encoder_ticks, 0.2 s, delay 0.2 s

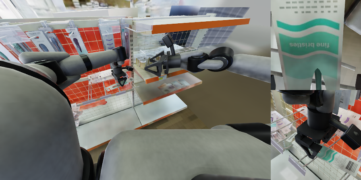R joints 41 115 85 -141 116 15 -18, 436 -11 1022, 37 88 -31, 92 -39 0, 89. L joints -63 38 -59 -97 2 79 -70, 524 173 827, -2 -1 -100, -84 -55 2, 70. Torso joints 619. Base. Camera 64 61 1222, 69 0 -72, -1 -100 0
2510,3360,3015,442,3368,2217,1845,89,1326,2482,1382,941,2075,2949,1257,70,619,0,0,2048

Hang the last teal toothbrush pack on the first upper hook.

2510,3360,3015,442,3368,2217,1845,89,1328,2481,1383,943,2075,2951,1260,71,619,0,0,2048
